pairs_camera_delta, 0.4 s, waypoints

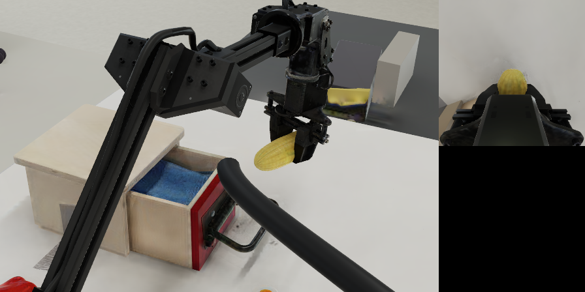R 91 -1 794, -6 87 49, 65 41 -64, 31. Camera 525, 0 -84 -54

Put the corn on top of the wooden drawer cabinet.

position x=-57 y=-42 z=-30 rotation rx=-0.3 ry=+0.0 rz=+0.1 grip=-31
